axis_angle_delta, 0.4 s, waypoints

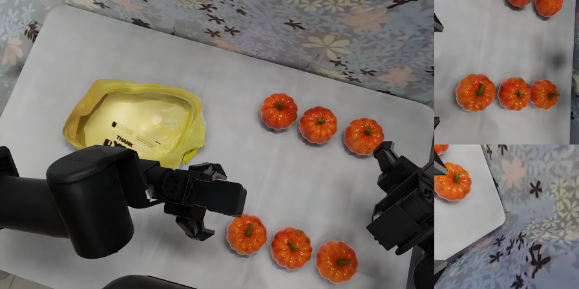R 400 -291 174, 64 -30 -71, -42 -91 0, 95. L 223 37 144, 6 -49 -87, -100 -7 -3, 96. Camera 157 16 850, 25 8 -97, 29 -96 0

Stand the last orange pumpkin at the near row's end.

right position: 0.0 0.0 0.0; rotation: -0.74 -0.64 -0.20 0.1; gripper: 9.6
left position: 4.6 14.2 2.7; rotation: -0.26 -0.08 0.96 25.6; gripper: 9.6
